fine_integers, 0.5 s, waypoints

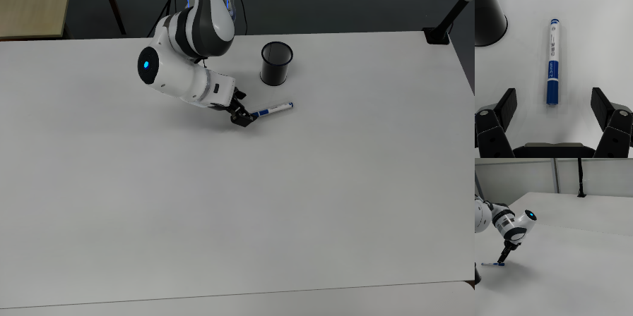R 538 154 60, -23 62 -75, 92 39 3, 78. Camera 1064 118 858, -42 1 -91, -3 100 2
53769,15422,6042,-13746,-20938,-5529,7789

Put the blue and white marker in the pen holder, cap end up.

53963,14553,5553,-14249,-20792,-5218,4759
